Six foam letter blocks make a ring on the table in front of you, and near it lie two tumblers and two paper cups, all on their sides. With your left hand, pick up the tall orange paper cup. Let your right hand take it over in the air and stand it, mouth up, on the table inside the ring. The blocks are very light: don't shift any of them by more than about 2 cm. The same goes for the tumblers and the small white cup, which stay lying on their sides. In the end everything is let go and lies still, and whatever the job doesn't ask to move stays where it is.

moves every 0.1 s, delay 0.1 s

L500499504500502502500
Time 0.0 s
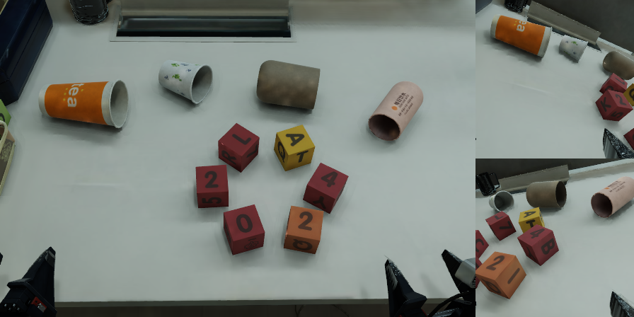C556 R561649313468520593593526526088 L437647312522520595589457489088

L500498507499503504500
L499493518500509512500
L499488527500513518500
L499484539501520526500
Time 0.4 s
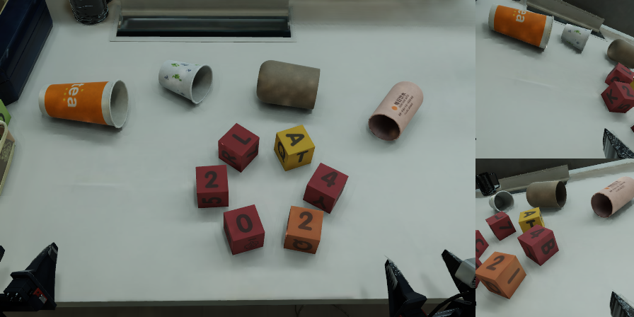C556 R561649313468520593593526526088 L436649317527530592592464485088

L498484547501525531500
L497488551500527534500
L498492551498528534500
L497497549496527535500
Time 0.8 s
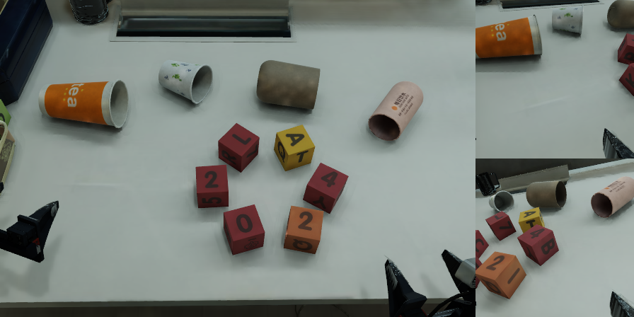C556 R561649313468520593593526526088 L433644337539547579590498457088

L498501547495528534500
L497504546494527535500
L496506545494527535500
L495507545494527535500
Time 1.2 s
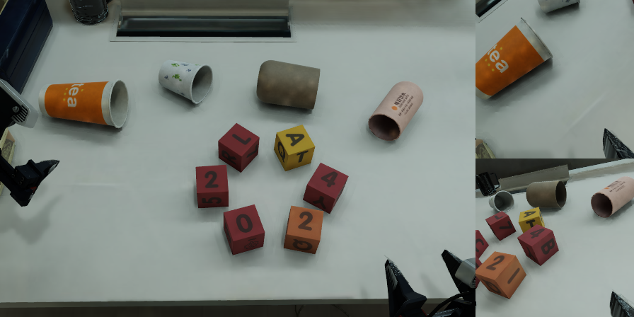C556 R561649313468520593593526526088 L432643357539568562565527429088

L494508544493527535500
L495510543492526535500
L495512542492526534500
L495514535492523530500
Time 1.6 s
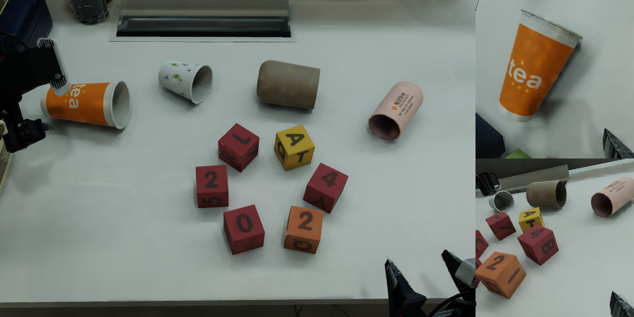C556 R561649313468520593593526526088 L429646377523586545524540412088

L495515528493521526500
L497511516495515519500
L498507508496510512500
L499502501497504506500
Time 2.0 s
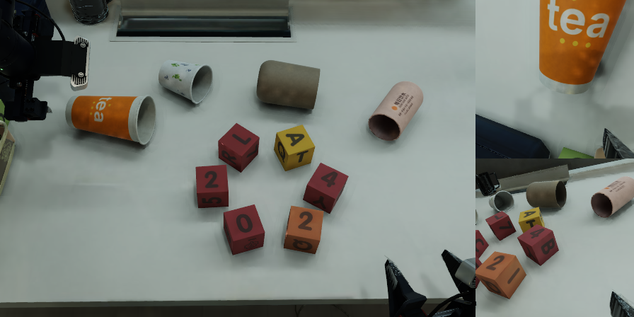C556 R561649313468520593593526526088 L428650387509593537496537407088

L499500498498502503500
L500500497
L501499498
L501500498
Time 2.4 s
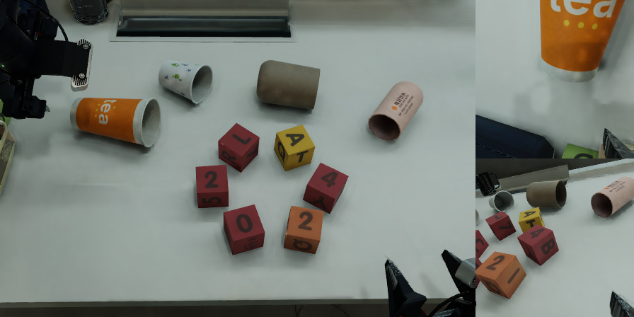C556 R561649313468520593593526526088 L427651387507593535494536407088

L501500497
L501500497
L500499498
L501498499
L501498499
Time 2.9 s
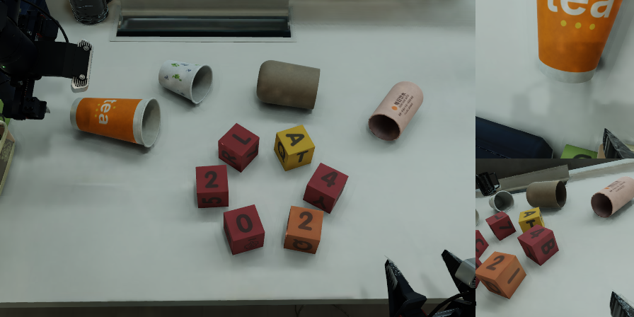C556 R561649313468520593593526526088 L427651387507593535494536407088

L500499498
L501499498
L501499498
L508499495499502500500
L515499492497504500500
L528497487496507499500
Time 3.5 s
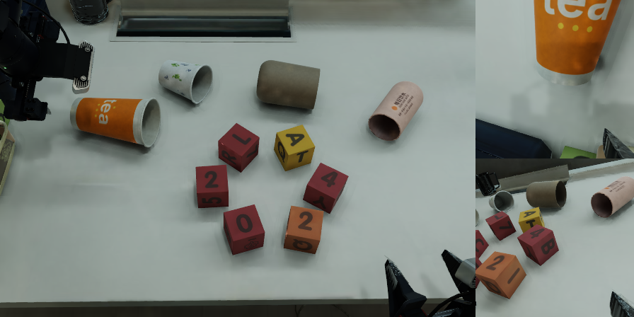C556 R561649313468520593593526526088 L429652386508594533493534406088

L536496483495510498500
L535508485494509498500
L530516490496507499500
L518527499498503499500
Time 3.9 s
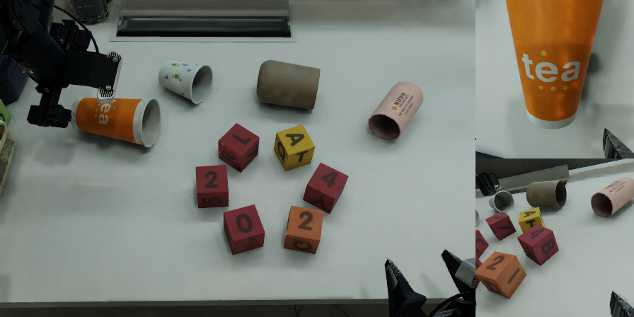C556 R561649313468520593593526526088 L441655382512596526484528405088

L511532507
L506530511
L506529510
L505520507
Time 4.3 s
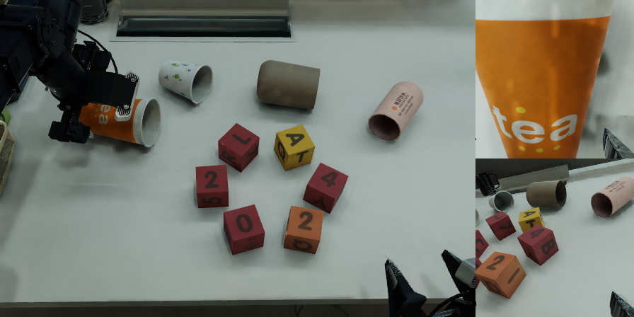C556 R561649313468520593593526526088 L444667384513596526483528406088

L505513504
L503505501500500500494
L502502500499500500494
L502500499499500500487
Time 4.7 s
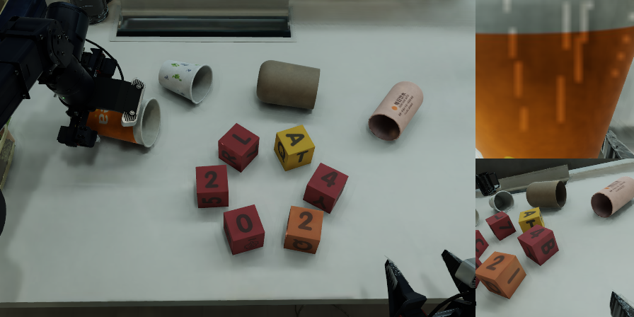C556 R561649313468520593593526526088 L445670386513595527483529406083

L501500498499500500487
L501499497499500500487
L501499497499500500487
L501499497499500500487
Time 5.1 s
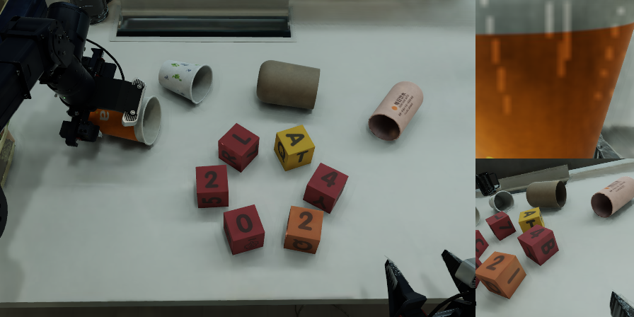C556 R561649313468520593593526526088 L445671386513595527483529406067

L501499497499500500487
L501499497499500500494
L501499497499500500494
L500492497499500500494
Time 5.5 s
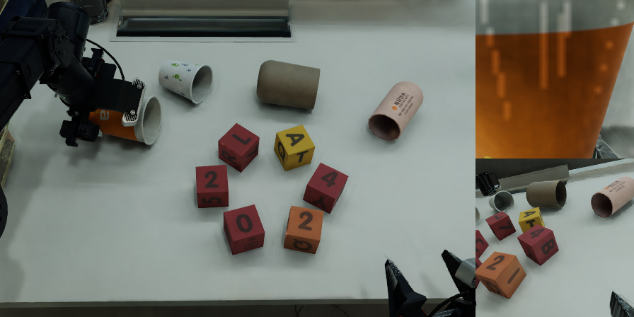C556 R561649313468520593593526526088 L445671386513595527483529406067

L500486496499500500504
L499470495
L497459493
L496452490
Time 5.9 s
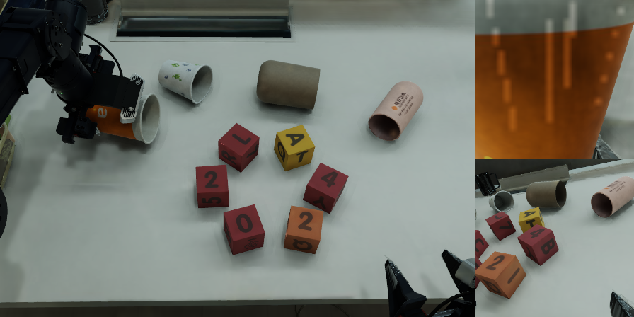C556 R561649313468520593593526526088 L445663384513596525483527405067

L495453487
L495466488
L496476490
L497488495
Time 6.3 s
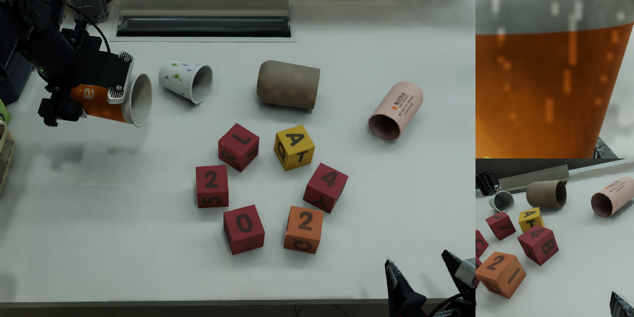C556 R561649313468520593593526526088 L444650379513596525483527405067

L498493499
L499495502
L499496502
L499497502
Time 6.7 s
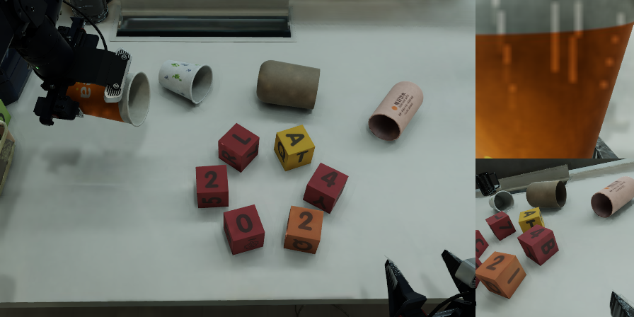C556 R561649313468520593593526526088 L444648379513596525483527405067

L499498502
L499497502
L499497502
L499497502
L499497502
L499497502
L499497502
L499497502
L499497502
L500498502
L501498502
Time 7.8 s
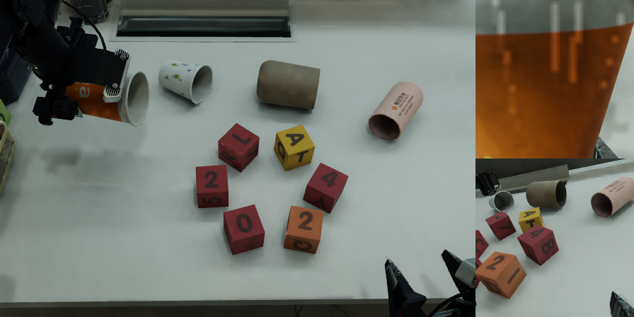C556 R561649313468520593593526526088 L443648379513596525483527405067

L501498502
L500499501
hold
L500502499
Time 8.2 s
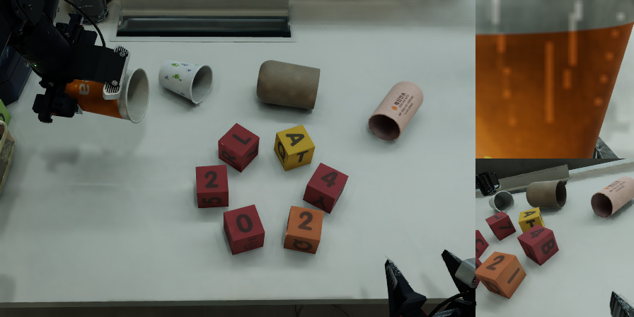C556 R561649313468520593593526526088 L443647379513596526483528405067

hold
hold
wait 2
L508499497500500495500
L517497492500499490500
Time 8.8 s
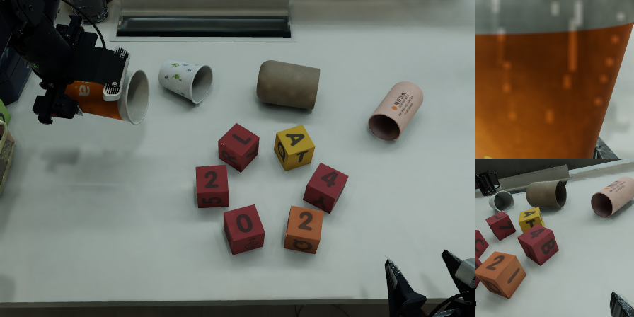C556 R561649313468520593593526526088 L444648378515596525483528405067

R498496502500497499500 L537492483498497479500
R496491505500495498500 L553489477498495469500
R487475513503486495500 L566487472497495462500
R481462521505478493500 L569487473497494460500
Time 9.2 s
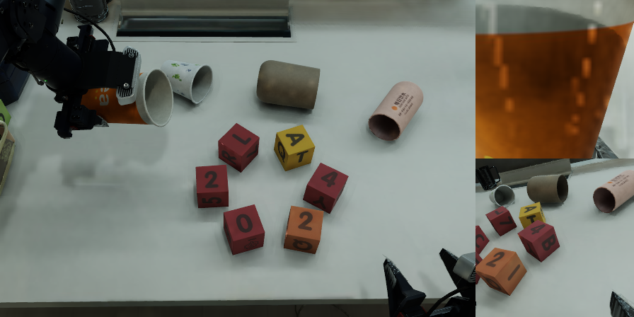C556 R560648314463525590592525531088 L460645370543587524497528404067

R475454528507472491500 L569487474497493459500
R472454531508470490500 L568487475497493459500
R470459532507469490500 L562486480497494463500
R470464533506469490500 L557486484498495466500
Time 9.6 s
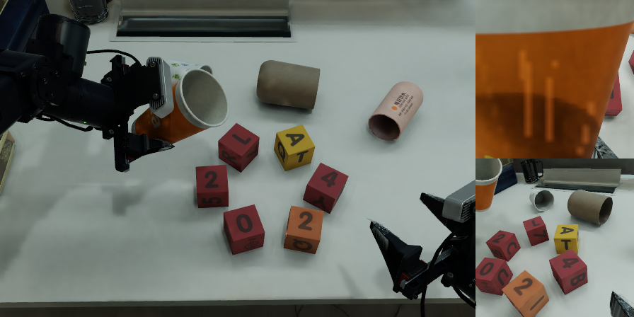C556 R551632326437526574578514561088 L485643359577558526517521404067

R468469533505469490500 L551488486498495469500
R467474532504469490500 L547488488498495471500
R467482528503472491500 L545487490498496473500
R469489523502474492500 L543487491499496473500
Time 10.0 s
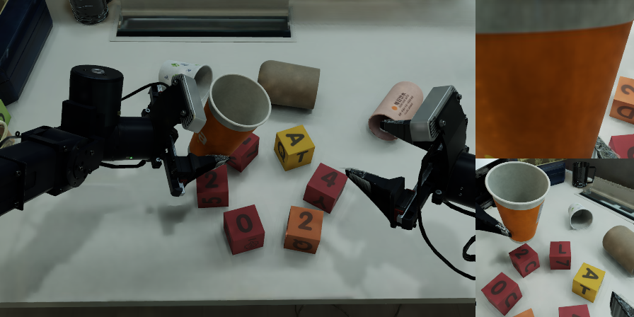C556 R540621340418532548552502586088 L502641353591530530528511405067

R476496513501481495500 L540492494498496475500
R483500505501487497500 L537495498498495477500
R490500499501493499500 L527494502499495483500
R495498497501496500500 L518495504499496487500
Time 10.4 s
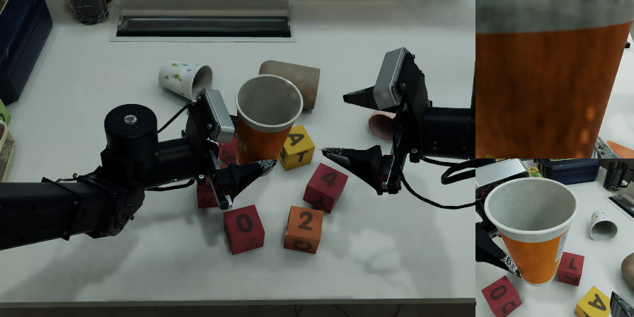C556 R533622345414537534537499593088 L517640350594506533533501405067

R497497497 L507496505500497493500
R497496497 L503499505500498497500
R498496498 L501499503
R498496498 L501500502
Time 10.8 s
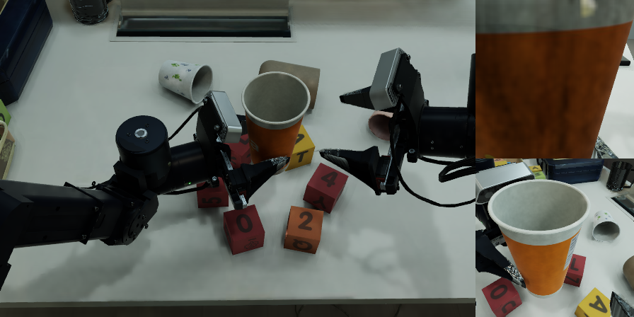C556 R533621345413537534536498593088 L518639351594501534534499406067

R498497498 L501501502
R498497497 L501501502
R498497497 L501501502
R498497497 L501501502
R498497497 L501501502
R498497497 L501501502
R498498498
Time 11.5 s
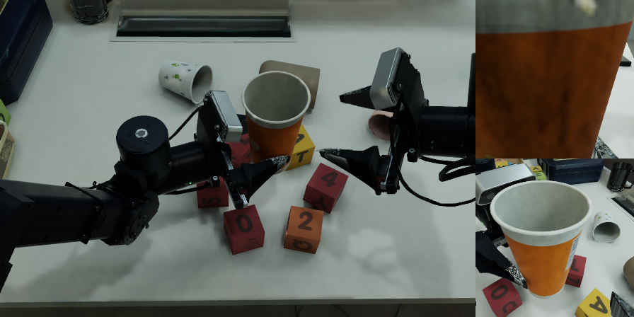C556 R533621344413536533535499593088 L518639352594501535535499406067

R499498499
hold
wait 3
R496504502
R493508505499500501500
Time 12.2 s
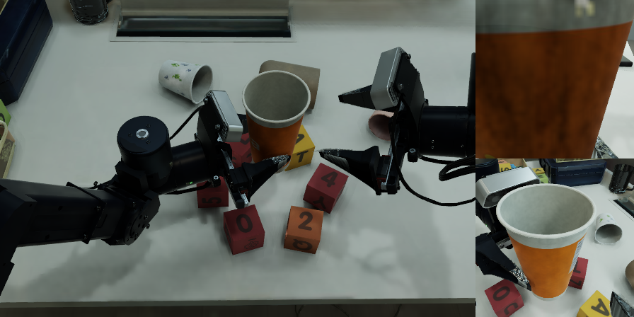C556 R532621344412536533534498594088 L519639352594500535535499406067

R485513510499500502500
R480516513
R477512514499502501500
R478507514
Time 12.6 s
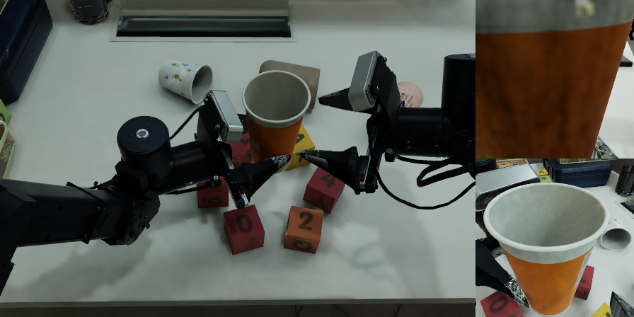C556 R525625347411534531533500595088 L519639352594500535535499406067

R481504512
R484502512
R487500510
R488500509
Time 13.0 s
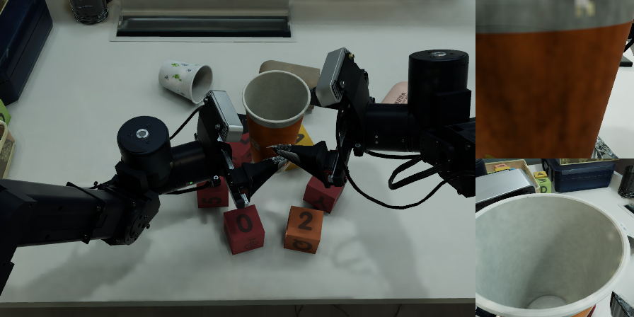C556 R517626350411534531533501594088 L519639352594500535535499406067

R491501508
R494501507
R498501505501502500494
R500500504501502500494
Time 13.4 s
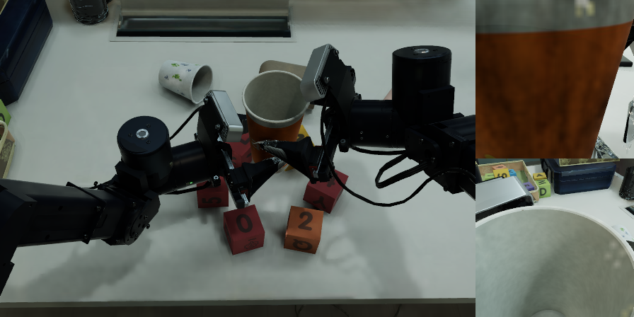C556 R514626351411534531533501594086 L519639352594500535535499406067

R501500504500502500487
R501501503500502499487
R501502503500502499487
R501502503500502499494
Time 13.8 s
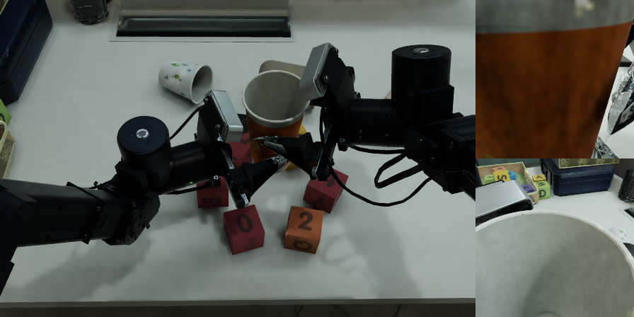C556 R514626351411533531533501594079 L519639352594500535535499406067

R501502503500502499494
R501502503500502499494
R501502503500502499504
R501502503
R501501503
R501501503
R501501503
R501501503
R501501502
R502501502
R502501503
R501501502
R502501502
R502501502
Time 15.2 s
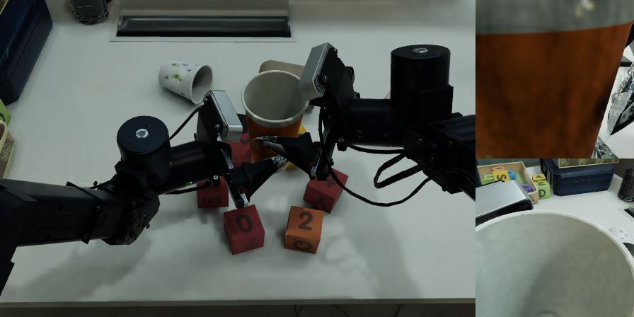C556 R514626351411534531534501594079 L518639352594500535535499406067

R501501502 L500500500500500500522
R501501502 L500500500500500500522
L500500499500500500514
R499498498
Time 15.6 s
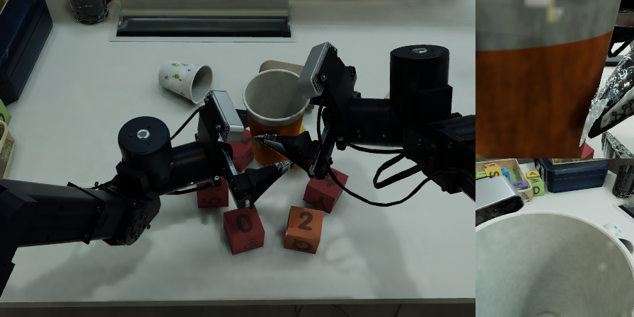C556 R515627353413535534537500593079 L519639352594500535535499406087

R499498498
R499498498
R499498497
R499498497 L495501499
R499498498 L491500498
R499498498 L477498493
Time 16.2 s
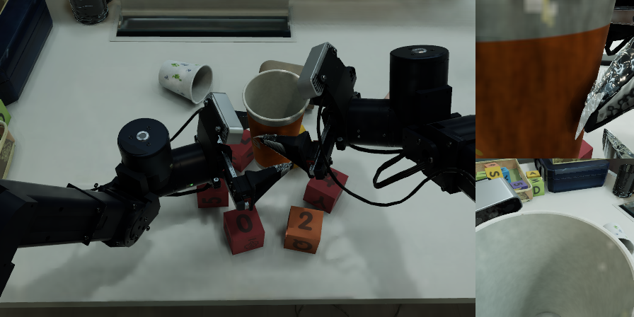C556 R515627353413535534536500593079 L518640351593501536536498407087

R499498498 L465496489
R501503497 L457493485
R502507497500498502500 L455492484
R503520497500498503500 L459489485
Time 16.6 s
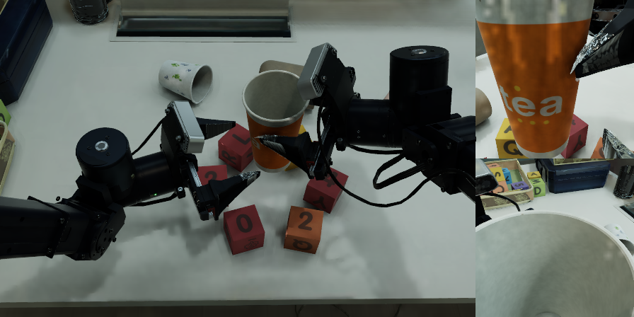C556 R515628352412534533535501594079 L502638346593501537537498407087

R504530498501498503500 L465489486
R503536498500498503500 L476491490
R502535498 L485495493
R500532498 L493500496
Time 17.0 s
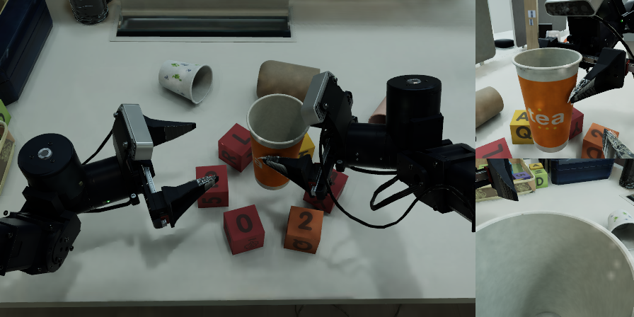C556 R516641351411532532534502594079 L492634342593499536536500407087

R500530499 L497501498
R500523499 L499502499
R500518499
R500510499 L499502499
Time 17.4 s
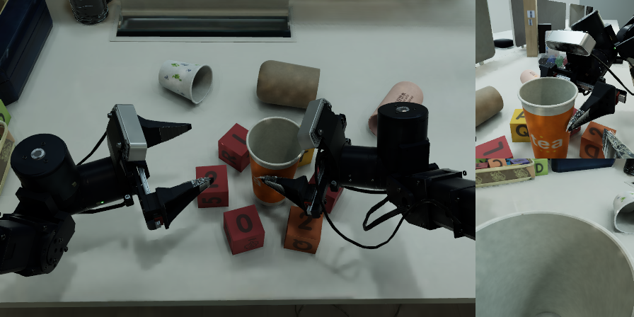C556 R516651351411532532534502594079 L492634342593499536536500407087

R500506499 L499502499
R500503498
R500502498
R500501498
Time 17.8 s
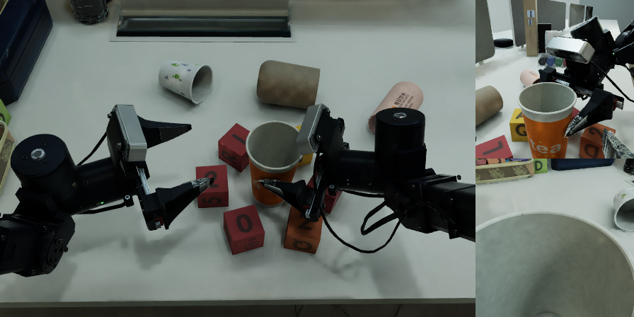C556 R516653352411532532534501594079 L492634342593499536536499407087

R500501498
R500500498
R500500498
R500501498
